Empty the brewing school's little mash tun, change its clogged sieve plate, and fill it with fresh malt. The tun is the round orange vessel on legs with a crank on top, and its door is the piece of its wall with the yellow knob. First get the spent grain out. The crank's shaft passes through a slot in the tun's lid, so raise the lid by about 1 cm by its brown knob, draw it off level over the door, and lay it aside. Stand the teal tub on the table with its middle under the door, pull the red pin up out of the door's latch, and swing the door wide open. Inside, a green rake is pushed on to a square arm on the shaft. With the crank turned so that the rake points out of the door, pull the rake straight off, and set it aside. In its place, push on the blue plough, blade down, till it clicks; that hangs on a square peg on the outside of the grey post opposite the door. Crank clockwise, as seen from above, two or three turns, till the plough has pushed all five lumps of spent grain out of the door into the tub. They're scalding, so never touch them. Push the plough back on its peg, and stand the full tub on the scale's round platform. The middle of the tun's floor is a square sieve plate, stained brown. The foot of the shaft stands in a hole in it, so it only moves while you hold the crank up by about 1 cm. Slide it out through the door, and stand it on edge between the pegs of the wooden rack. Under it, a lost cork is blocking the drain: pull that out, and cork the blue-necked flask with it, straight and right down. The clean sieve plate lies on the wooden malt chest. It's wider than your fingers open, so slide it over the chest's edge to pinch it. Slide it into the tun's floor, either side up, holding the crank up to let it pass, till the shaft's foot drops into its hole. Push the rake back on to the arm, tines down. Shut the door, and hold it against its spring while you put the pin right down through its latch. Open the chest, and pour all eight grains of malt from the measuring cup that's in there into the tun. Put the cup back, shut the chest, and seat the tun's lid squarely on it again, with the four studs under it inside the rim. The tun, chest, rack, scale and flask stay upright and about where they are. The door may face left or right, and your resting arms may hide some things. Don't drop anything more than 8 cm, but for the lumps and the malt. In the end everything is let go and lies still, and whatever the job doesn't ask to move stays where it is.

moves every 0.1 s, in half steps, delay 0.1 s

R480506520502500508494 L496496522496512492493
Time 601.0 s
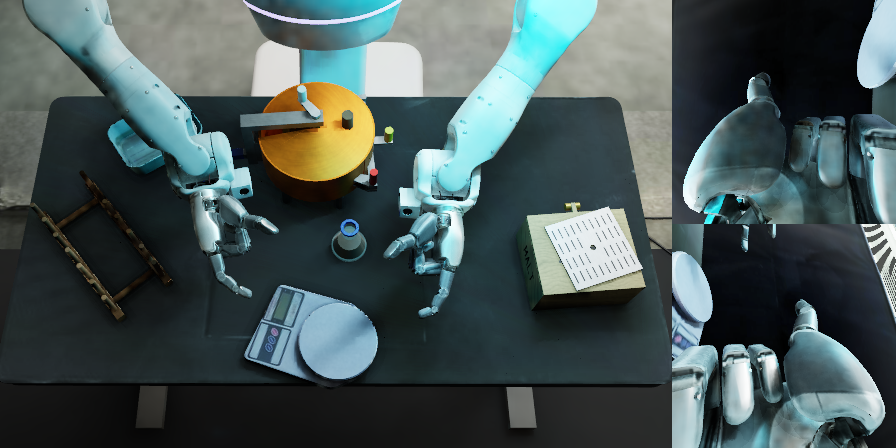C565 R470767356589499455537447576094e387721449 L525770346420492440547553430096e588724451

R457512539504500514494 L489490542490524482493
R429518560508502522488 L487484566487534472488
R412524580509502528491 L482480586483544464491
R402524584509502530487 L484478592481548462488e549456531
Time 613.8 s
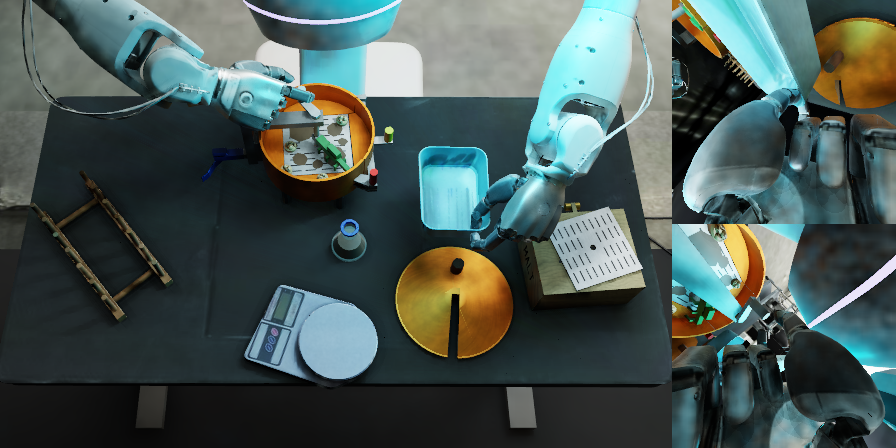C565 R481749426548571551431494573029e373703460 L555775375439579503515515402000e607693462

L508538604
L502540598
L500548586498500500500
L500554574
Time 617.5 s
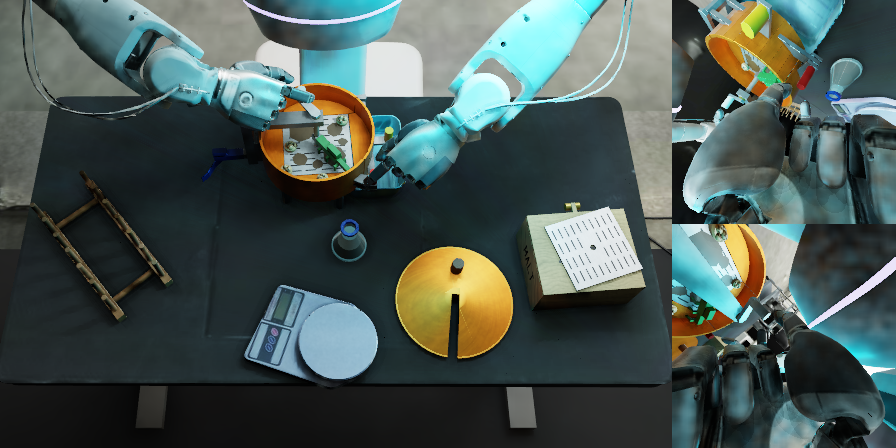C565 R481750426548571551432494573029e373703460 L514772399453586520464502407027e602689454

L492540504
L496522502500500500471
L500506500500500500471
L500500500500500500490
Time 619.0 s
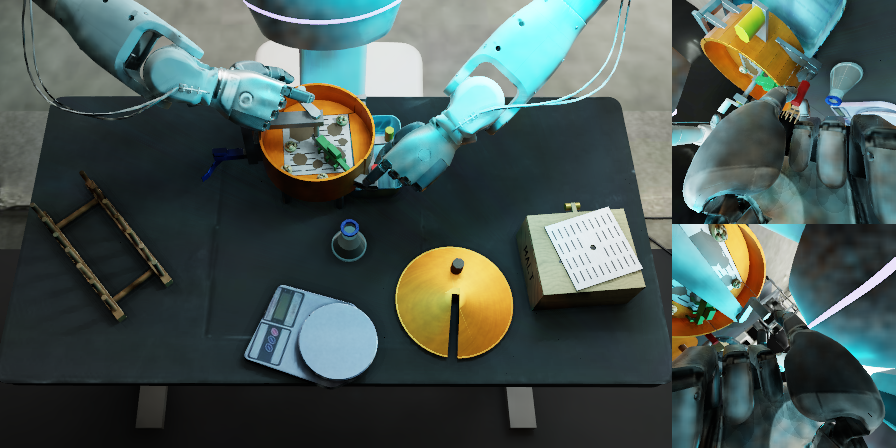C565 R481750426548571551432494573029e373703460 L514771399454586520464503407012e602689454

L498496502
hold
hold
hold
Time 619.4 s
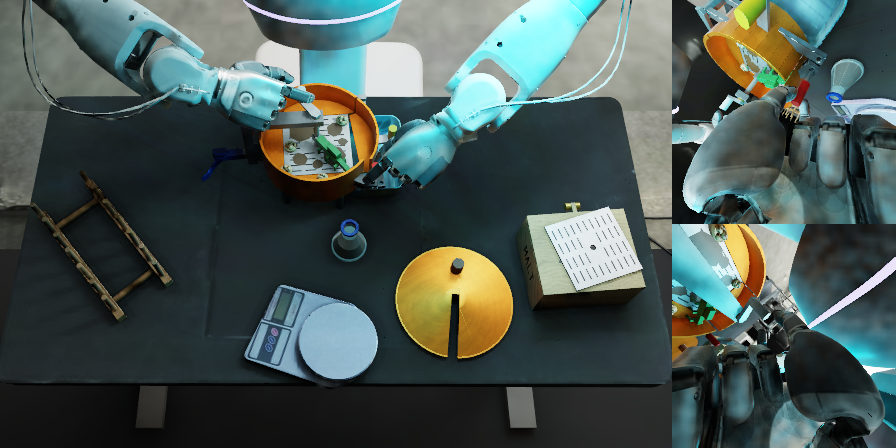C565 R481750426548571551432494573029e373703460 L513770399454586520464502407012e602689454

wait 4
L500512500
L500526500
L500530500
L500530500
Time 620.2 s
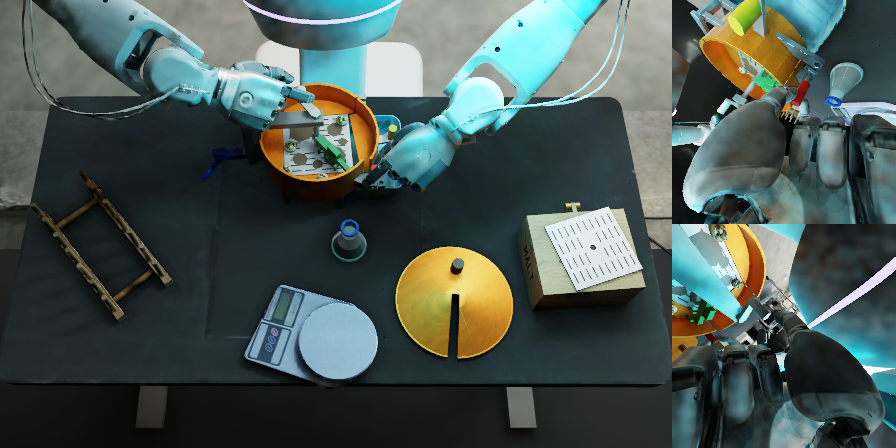C565 R481750426548571551432494573029e373703460 L513774399454586520464503407012e601690453

L500518500
L500504500
hold
hold
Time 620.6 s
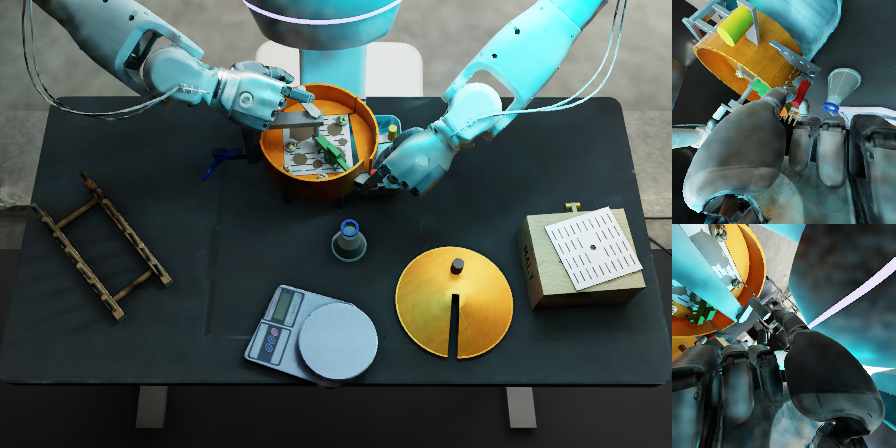C565 R481750426548571551432494573029e373703460 L513777399454586521464503407012e601691452

L500500500500500502519
L500502500500500502519
L502484500500500500512
L504466498
L506460496
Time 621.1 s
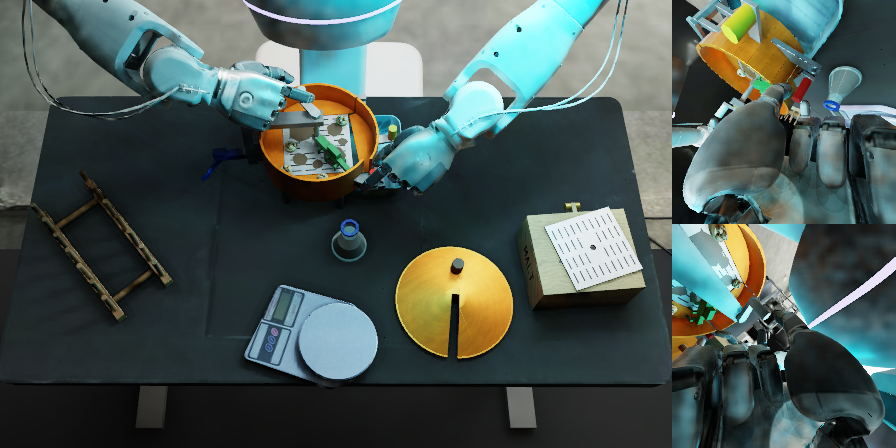C565 R481750426548571551432494573029e373703460 L514773399453586521463503407025e602690453

L508458496
L504468520512506496505
L497478542524512491505
L495484562536516485510
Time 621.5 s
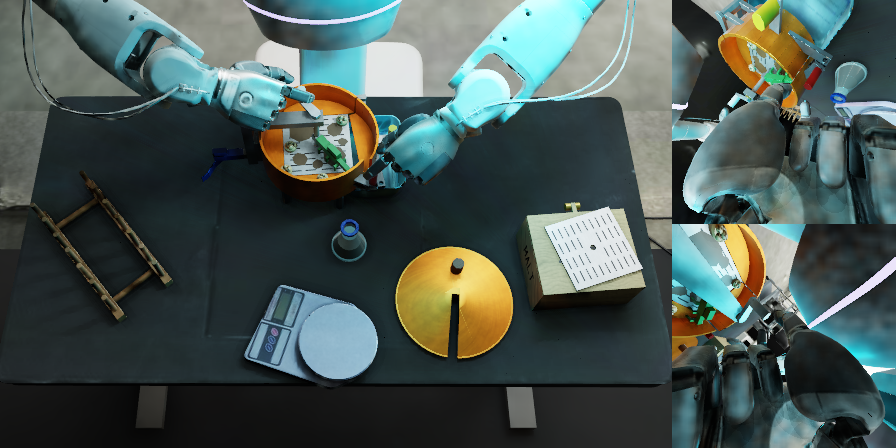C565 R481750426548571551432494573029e373703460 L514766403458585531460513409029e602686455

L492486580544522481508
L492496580546524481509
L492508574548522481507
L495512556538516483500
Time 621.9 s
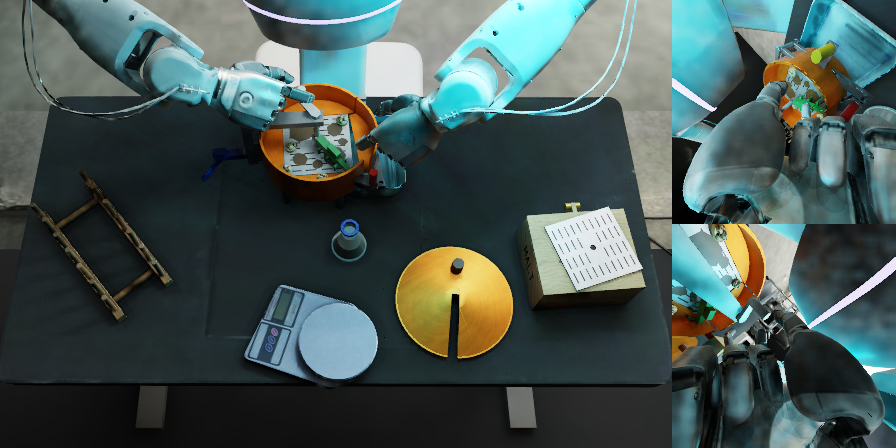C565 R481750426548571551432494573029e373703460 L513766421478573565451550429042e598682450

L497512542528512487500
L508520516514506494500
L516526494
L516526490
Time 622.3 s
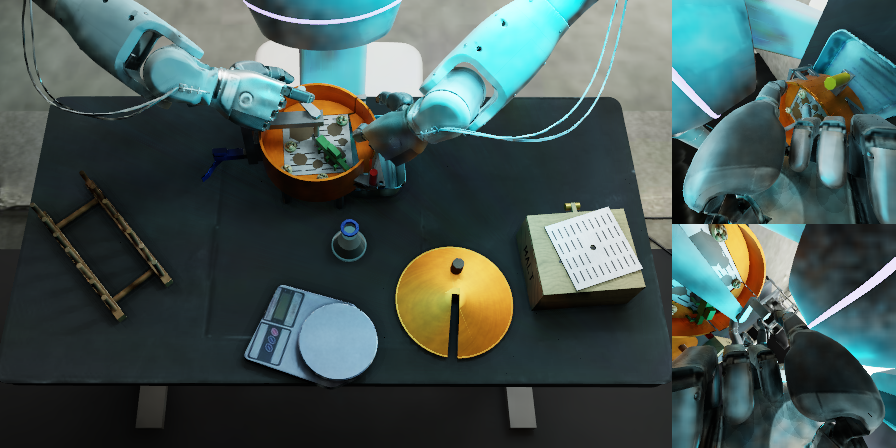C565 R481750426548571551432494573029e373703460 L515770425486565575450561438042e594683445

L514524492
L508512496
hold
hold
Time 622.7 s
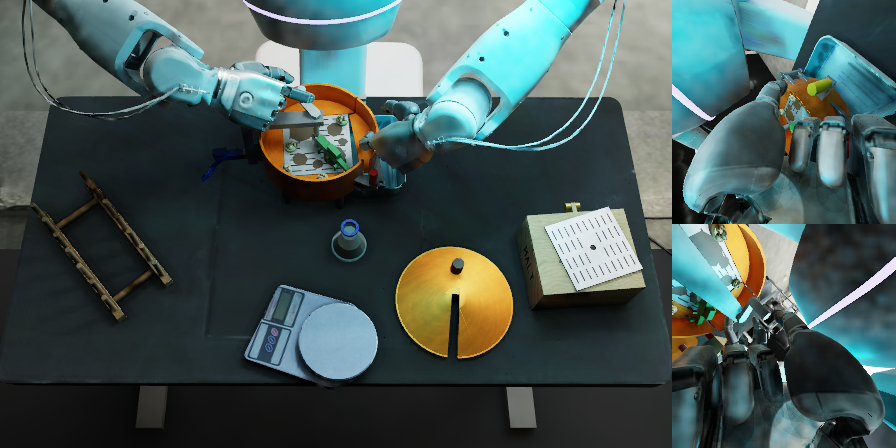C565 R481750426548571551432494573029e373703460 L517773424486565575450561438042e594684445

hold
L526500507502500500500
L552500513504500500500
L563500529506500500500
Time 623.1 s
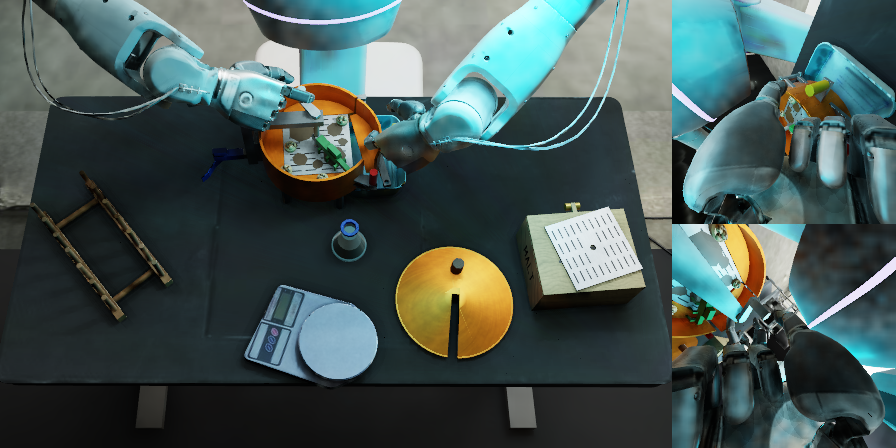C565 R481750426548571551432494573029e373703460 L522773425486564576450562439042e597684448

L565500543506500500500
L555500557506500500500
L543498567506500500500
L526498575510500504500
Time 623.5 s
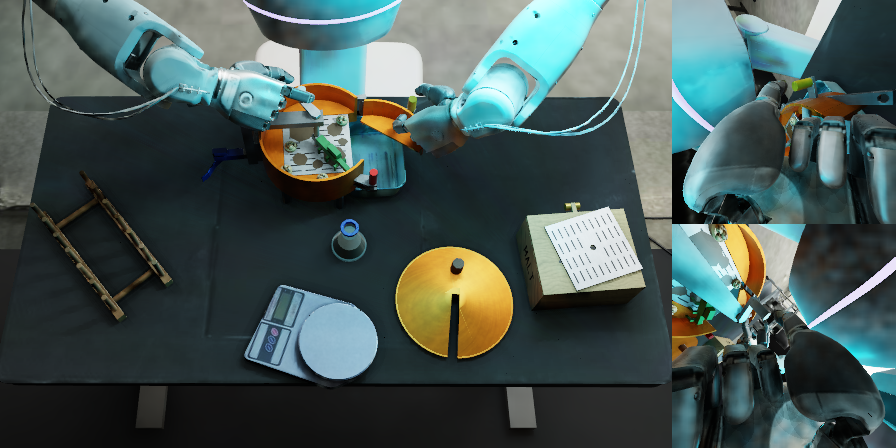C565 R481750426548571551432494573029e373703460 L534773438487561579450564442042e605684459

L514500578512500508500
L494500580514500510500
L478500578514502510500
L473500561512502508500
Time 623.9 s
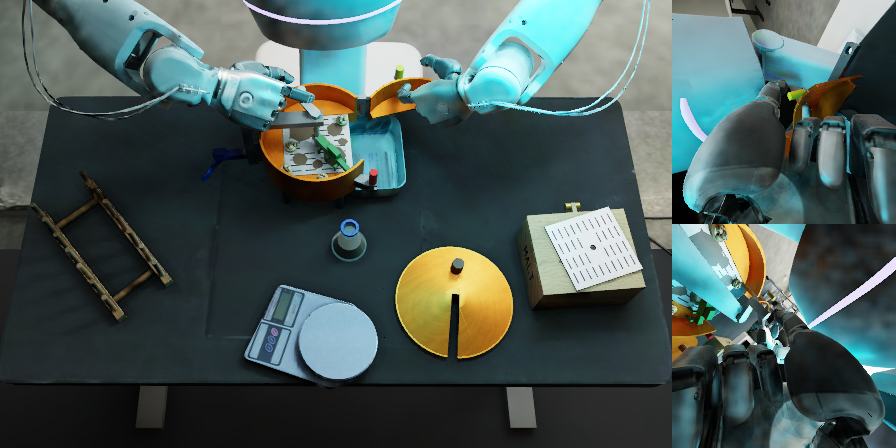C565 R481750426548571551432494573029e373703460 L533773455484552584445566449042e609686467

L471500545510500506500
L481500524
L496500506
hold
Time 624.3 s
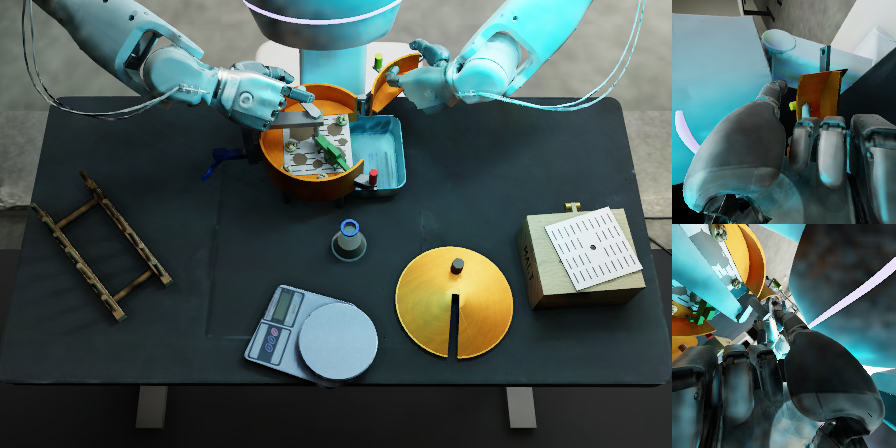C565 R481750426548571551432494573029e373704460 L530773460482547586443567452042e609687467

hold
R504514506
R508528510
R510532510
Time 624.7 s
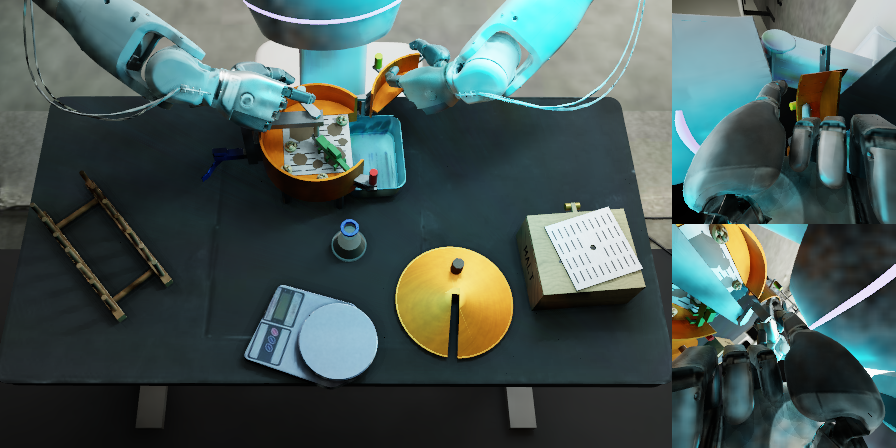C565 R481753427548571551431494573029e374704460 L530773460482547586443567452042e609687467

R508532508
R504518504500498500478
R500504502500498500478
R500500500500500500495
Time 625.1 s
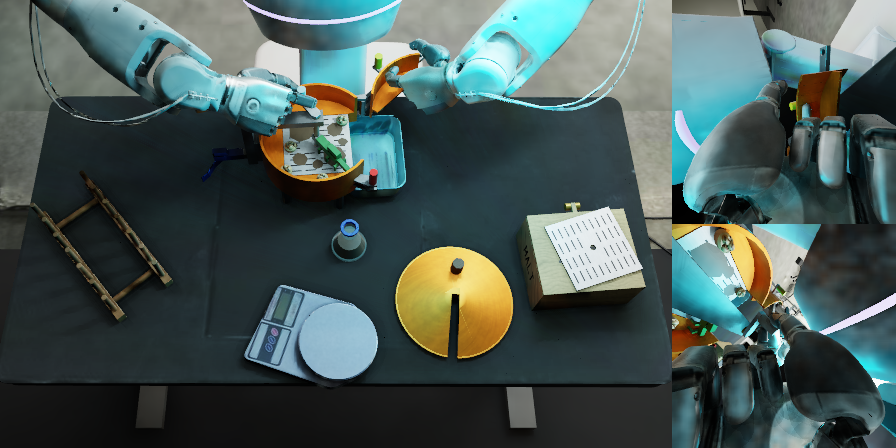C565 R482757428548571551431494572013e374706459 L530773460482547586443567452042e609687467

hold
hold
hold
R490500486 L520484488
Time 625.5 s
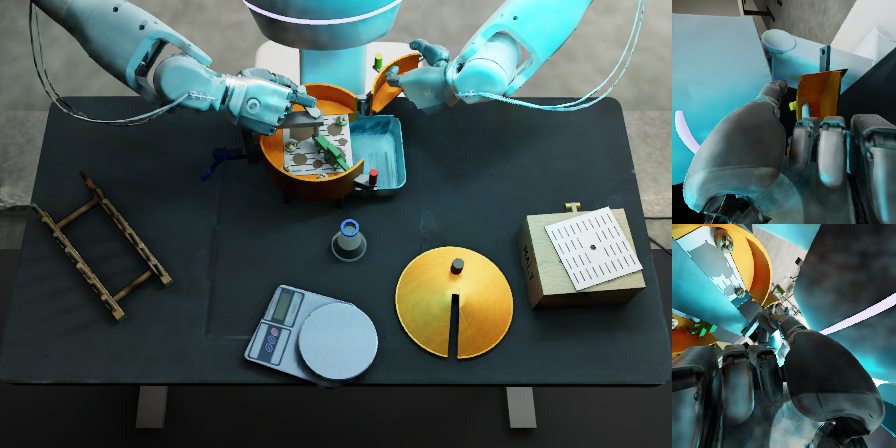C565 R482757428548571551431494572013e374706459 L530773460482547586443567452042e610687469

R479500474 L541470475500500498500
R485500466 L515482460488486504500
R493500464 L481496452476472511500
R498500480 L457502435468460517493
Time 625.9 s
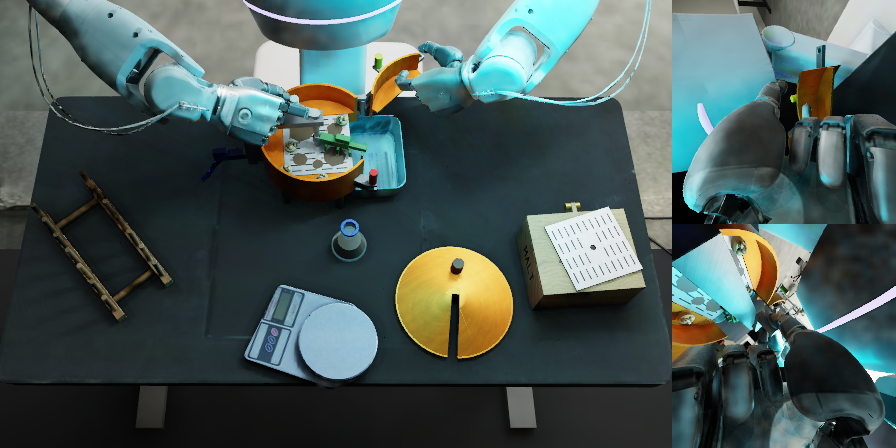C565 R479757421548571551431494573013e375705458 L532769452472554579446560440042e612687475

L444504419459450523493
L440504417457446523493
L440506419457444523500
L440508425460448521500
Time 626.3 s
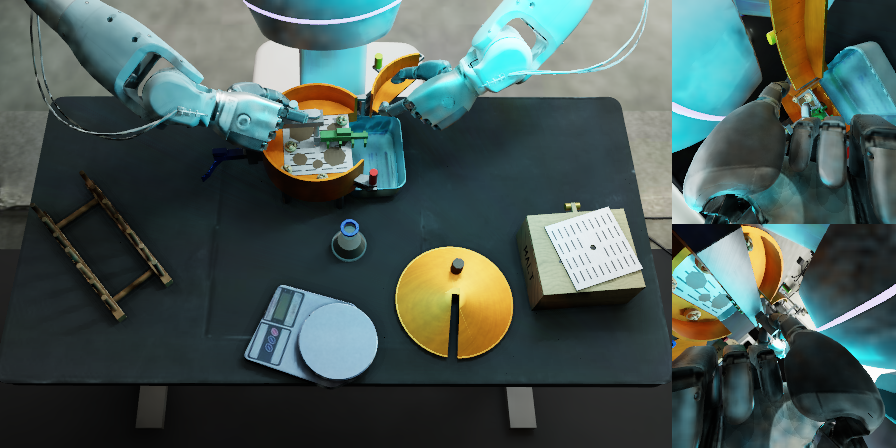C565 R479757420548571551431494573013e375706457 L519769433435565539471526408033e612690476

L437508431464450521500
L449508449472462515500
L463510469482476510500
L480506484492488506500
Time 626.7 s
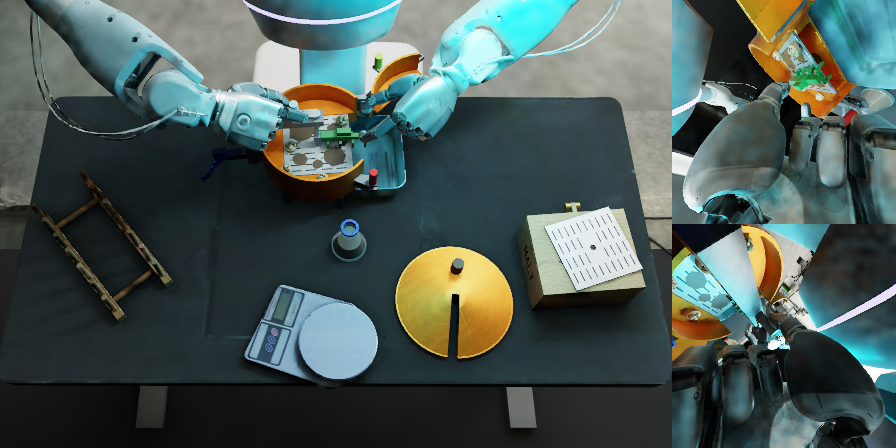C565 R479757420548571551431494573013e375706457 L509770420421561502498502400033e609695467

L494502498
hold
hold
L488512500
L474524501498496498500
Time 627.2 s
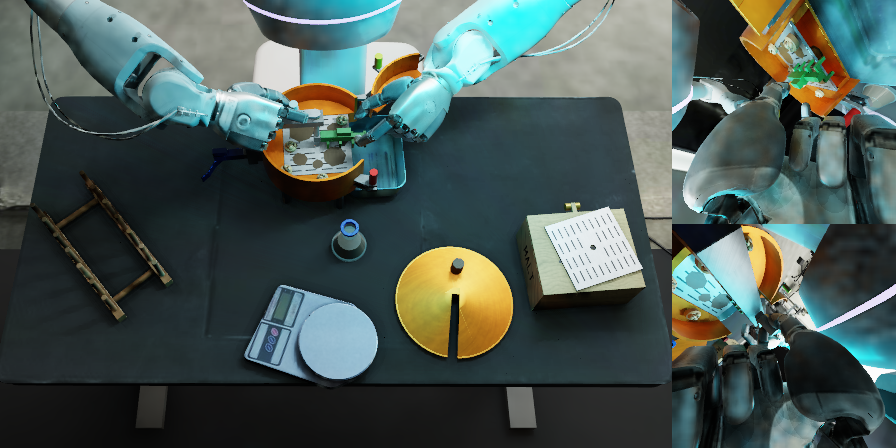C565 R479757420548571551431494573013e375706457 L507772420420560501499501400033e607697462

L470524503
L470522503500496500500
L484514502500498500467e496528502
L496504502500500500467e510522522
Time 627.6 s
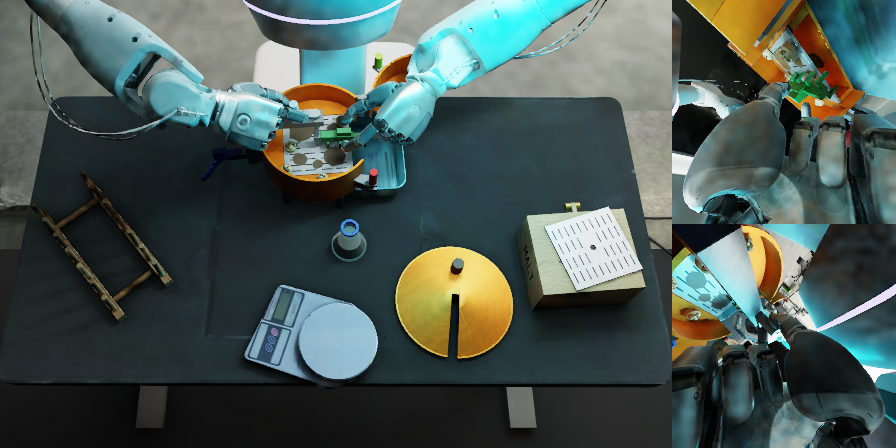C565 R479757420548571551431494573013e375706457 L501775421420561499501500400008e603701457

L504504500502498500494
L504506500502498498494
L504504500502500498494
L504504500
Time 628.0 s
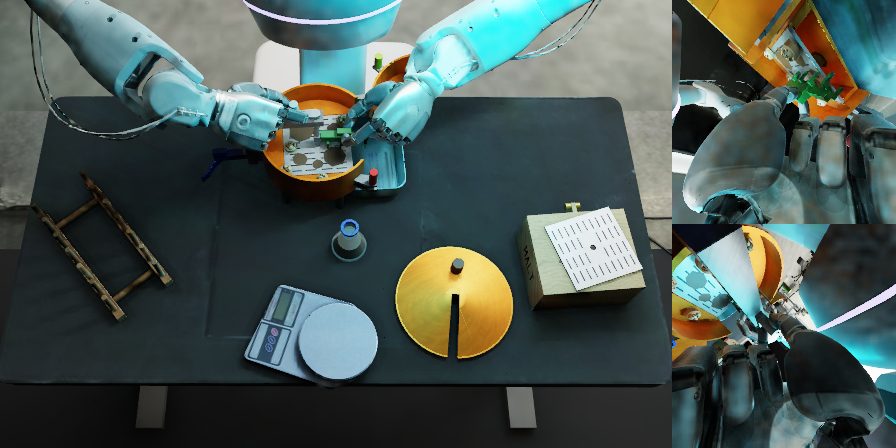C565 R479757420548571551431494573013e375706457 L501775421420560499502500400008e604703459

L504506500
L502506500
L502504500
L504504500
R500500502500500500522 L520506502
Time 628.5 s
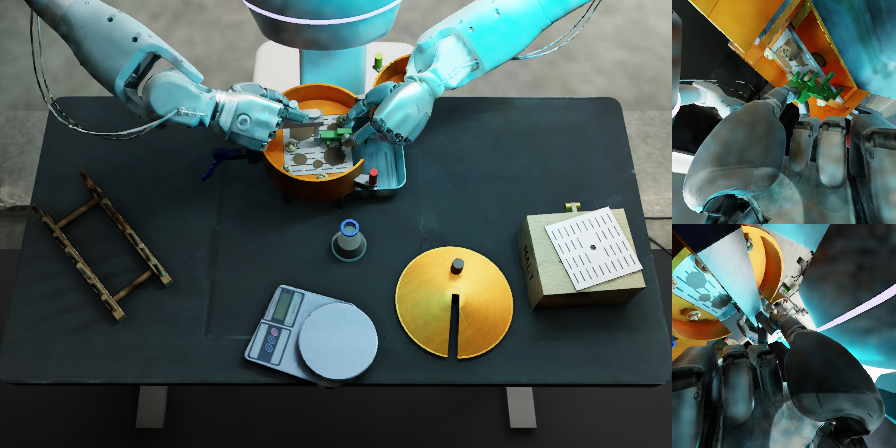C565 R479757420548571551431494572013e375705457 L501775420420560499501500400008e605703461

R500500502500500500522 L536504503
R496486496500500500511 L542504503
R490470490 L542502501
R490464490 L544496501e523492549
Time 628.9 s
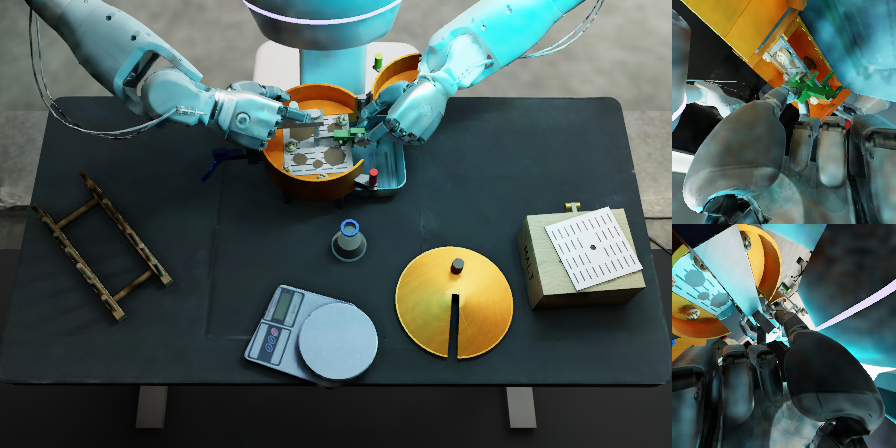C565 R478753420548571551431494572030e375704458 L509776421421561499502501400008e608701467

R490464490 L546492501e523490553
R466484485500508510500 L563496475500496500494
R442506481502516520500 L575498446500494500494
R416530478501524530500 L578510420498490498494
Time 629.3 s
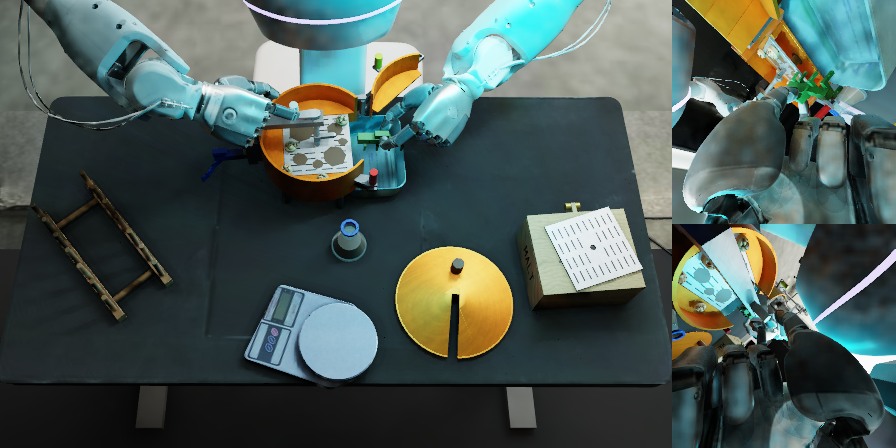C565 R471750416545575549436489576030e372702462 L522775416421561498504501400008e611699473

R396546478501532538500 L576522404496488498494
R402566488501536542500 L544548405498492500494
R414584500501538544500 L514570408498492502494
R440596513501536542500 L493568440
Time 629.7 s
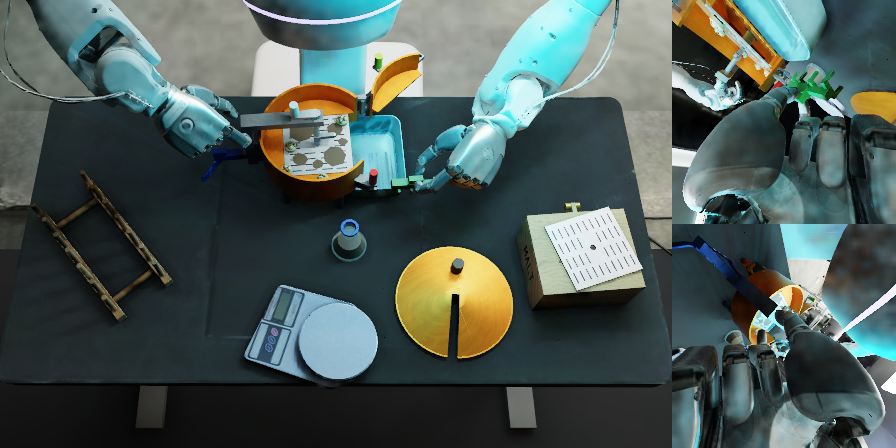C565 R450765414531587539465472590030e368700471 L534785394421561489513499401008e608703466

R464602521499534538500 L487562468502498500494
R482578520497524526500 L492544486
R492554514498516516500 L496526498
R498528506500508508500 L500522500
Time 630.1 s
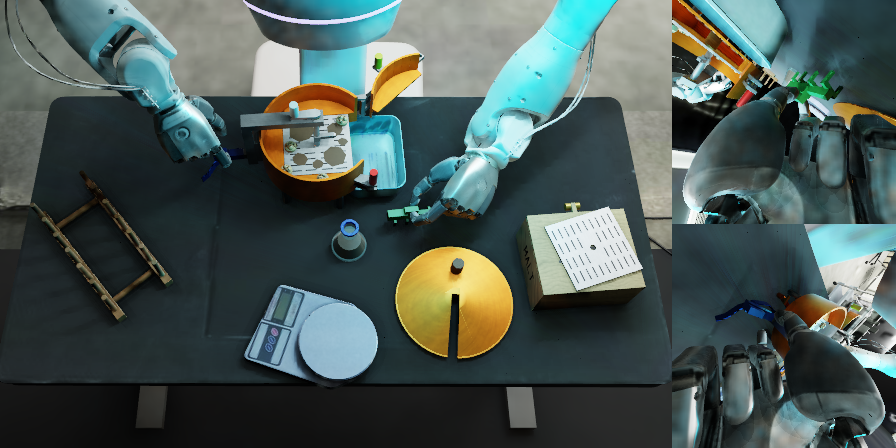C565 R444782418519593533490469594030e368701473 L532795390421561489514500401008e602710459

R500506502 L500522500
L500512500e498516506
Le502510508
hold
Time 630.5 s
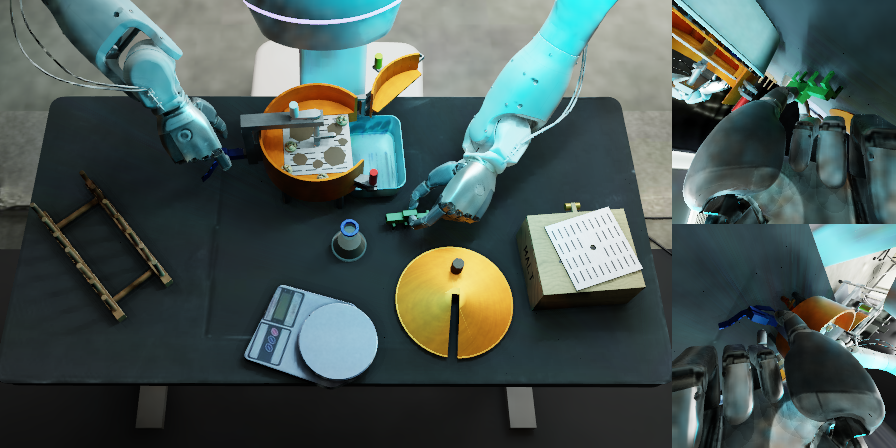C565 R444783418518593533491468594030e368702473 L532798390421561489513500401008e601713459

hold
hold
hold
hold
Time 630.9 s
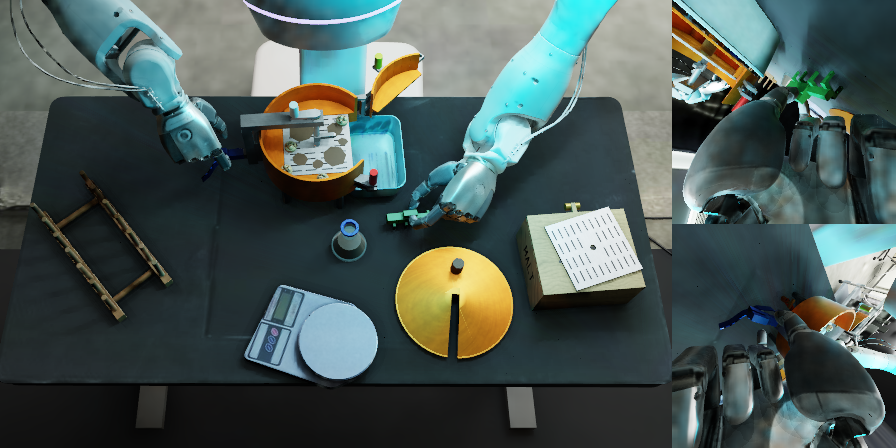C565 R444783418518593533491468594030e368702472 L532798390421561489513500401008e601713459

R508514502
R516528502
R516532502
R514530502
R508518500500500498469
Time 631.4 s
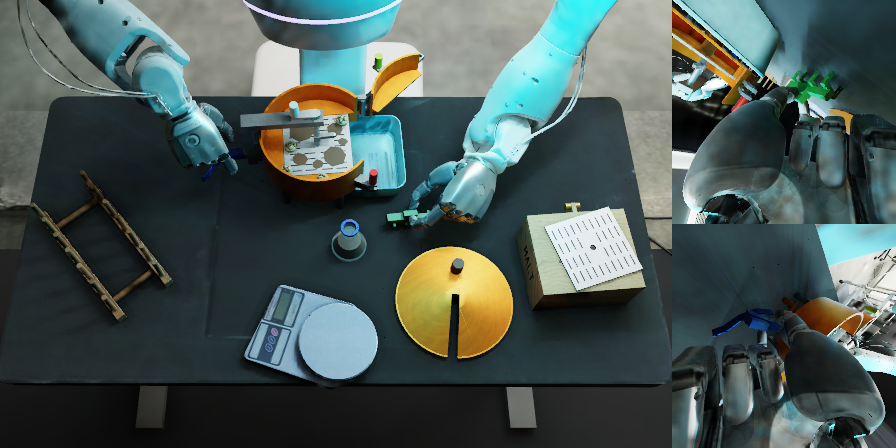C565 R447789418518593533491468594030e369704469 L532798390421561489513500401008e601713459

R502504498500500498469
R500500500500500500490
R500500500500500500490
R500500500500500500490
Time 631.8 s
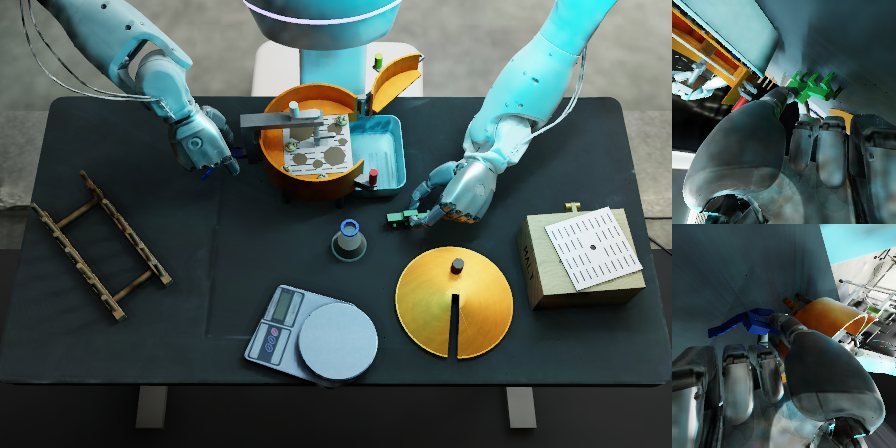C565 R448790418519593533491468594013e370704469 L532798390421561489513500401008e601713459

hold
R484500500 L500500500500500500522
R468500497 L500500500500500500522
R458500493 L514470500500500500514
R454500493 L526442503
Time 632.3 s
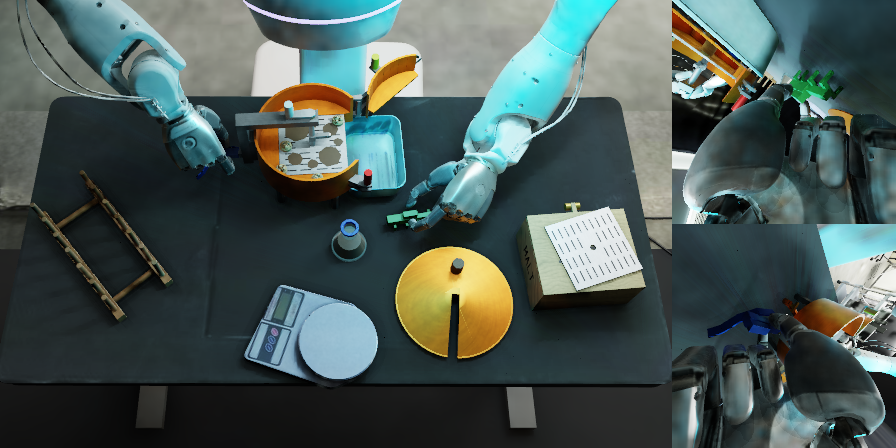C565 R443790419520592534490468594013e369703472 L534795390422561490513500401025e602711460

R460496493 L500432494490508488500
R464492493 L468432485483516476500
R480486480508516492490 L441416475475522465500
R495480464518530482490 L425404470469526457500
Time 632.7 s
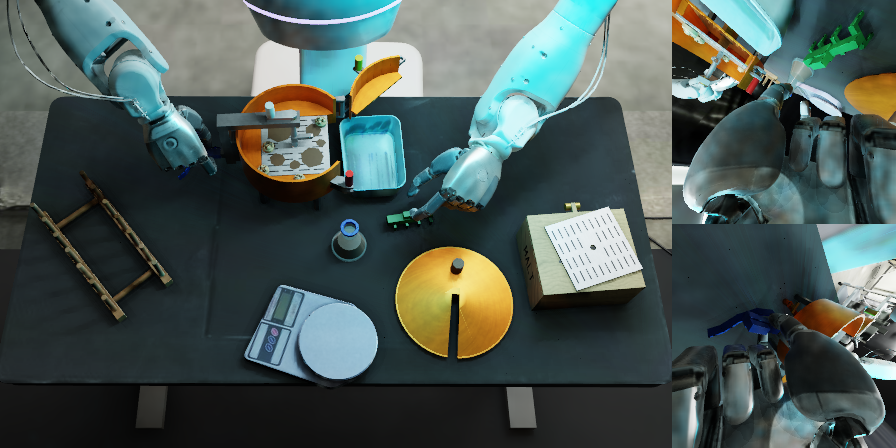C565 R436789418523590537495464593013e368702474 L528780388433573490501487401025e605700460

R509472452527542475490 L419400470467524453500
R517470448533550469494 L415402474465522449500
R521476452535550469500 L410404476463522447500e467454453
R527476455535550469500 L408406476461520447500e453454443
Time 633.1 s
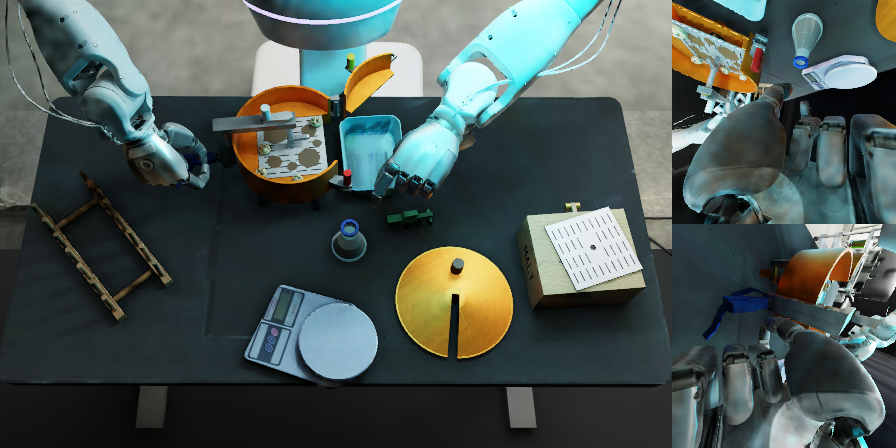C565 R440783407556571542516441579000e369702471 L510759382463590477475467409025e602690454

R500500500500500500500 L500500500500500500500
R500500500500500500500 L500500500500500500500
R508490486512518488500 L482478492488502482500
R502498494 L482482498494504496500
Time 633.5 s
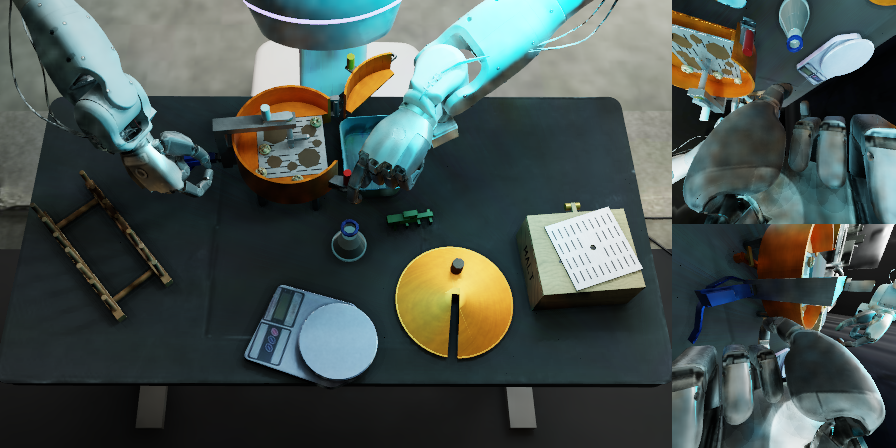C565 R441781405565565540519435573000e369703469 L505754380472591471469463413025e599687450

hold
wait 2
R492500502492492508514
R482500504482484514507
R476496513472474519510
